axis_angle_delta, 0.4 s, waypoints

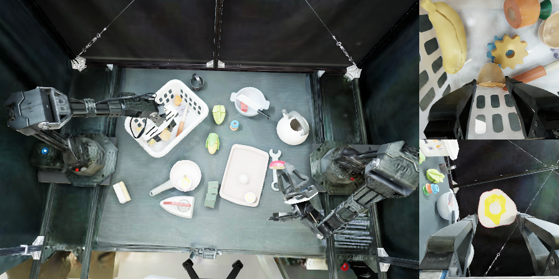R -47 -216 203, 82 56 12, -2 -19 98, 51. L 101 186 51, -2 -3 -100, 74 -67 1, 39. Camera -233 18 1056, 30 0 -95, 3 -100 1

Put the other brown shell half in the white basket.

right position: 0.0 0.0 0.0; rotation: 0.07 0.91 -0.41 0.1; gripper: 3.0
left position: -0.4 0.1 -0.5; rotation: 0.80 0.36 -0.48 1.4; gripper: 2.2
